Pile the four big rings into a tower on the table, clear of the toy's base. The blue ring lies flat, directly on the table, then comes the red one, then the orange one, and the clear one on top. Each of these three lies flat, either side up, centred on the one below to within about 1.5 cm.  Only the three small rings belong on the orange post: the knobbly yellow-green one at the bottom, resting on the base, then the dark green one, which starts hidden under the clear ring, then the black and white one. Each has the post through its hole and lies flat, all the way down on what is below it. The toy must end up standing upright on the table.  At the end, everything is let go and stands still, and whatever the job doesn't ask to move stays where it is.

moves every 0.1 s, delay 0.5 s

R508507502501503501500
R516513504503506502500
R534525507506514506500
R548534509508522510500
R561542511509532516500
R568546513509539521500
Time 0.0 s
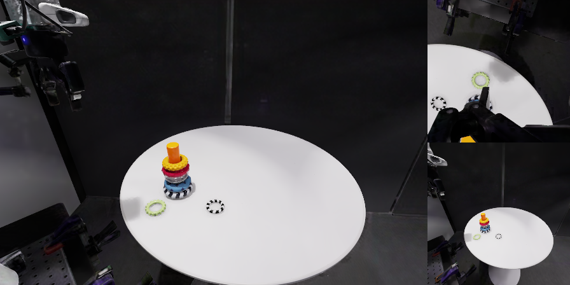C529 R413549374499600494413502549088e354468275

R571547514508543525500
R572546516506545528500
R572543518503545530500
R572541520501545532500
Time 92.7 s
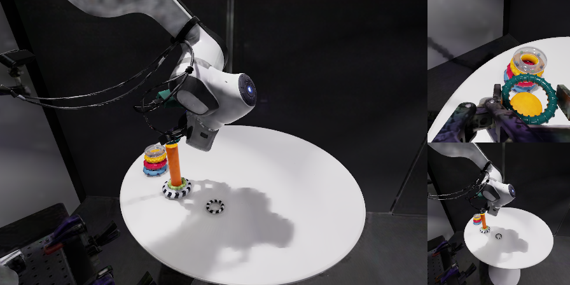C529 R462585409437557552564500577065e420470335

hold
hold
hold
hold
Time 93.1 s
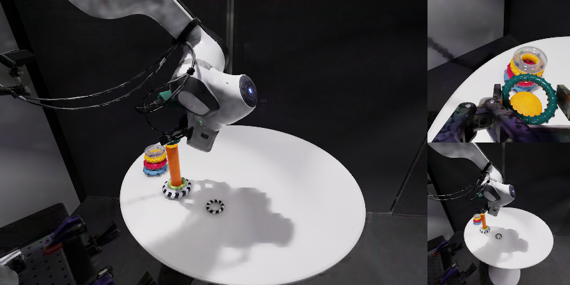C529 R462585409436557552564501577065e420470335

hold
R499504500
R500508500
R500512500
R500515500
R501517501
R502518502
R504523504
R505527505502500497490
R506533506502501497490
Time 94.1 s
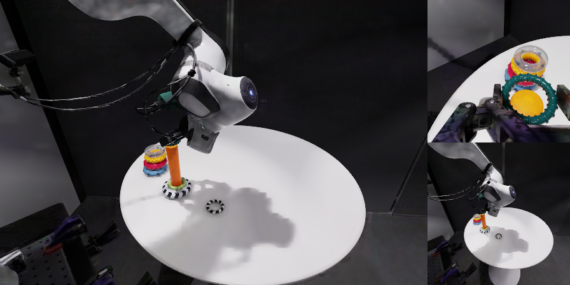C529 R462587408436557552564502577065e421471336

R506537507503501498490
R506543507503501498490
R507549506503501499490
R507552506502501498490
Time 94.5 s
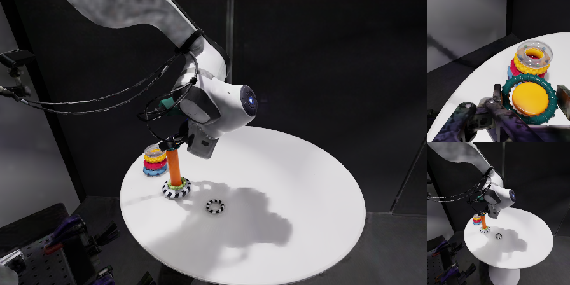C529 R462592408435557550563503578065e423473338

R508553506
R507546506502501498490
R506538505503501498490
R505530504503501498490
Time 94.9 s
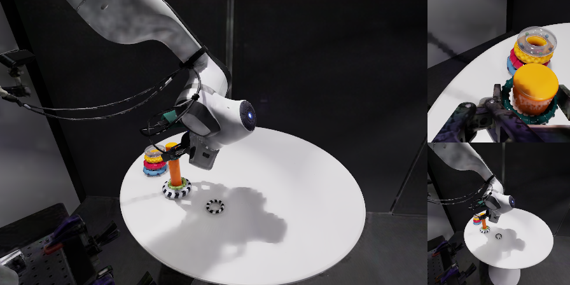C529 R462604408435557550563503578065e429480342

R504525502503502498490
R503521501502502498490
R502520501502502497490
R502515502502501497490
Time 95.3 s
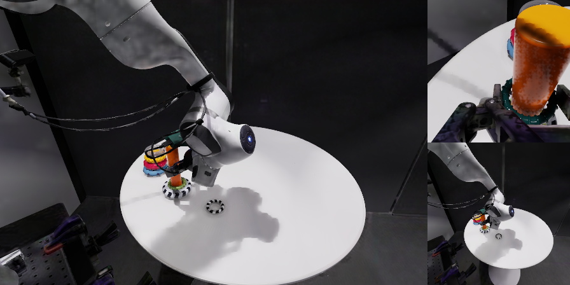C529 R463617409435557550563503578065e434486345

R503510502502501497490
R503506503502501497490
R504504503502501497490
R504503503502501497490
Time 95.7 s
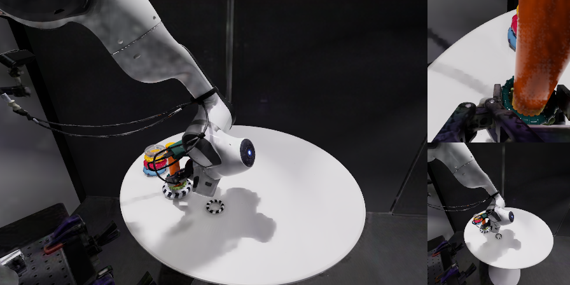C529 R463623408435557551563503578065e436490347

R502503502
R501503501501501499514
R500502500501501500512
R499502499500501500512
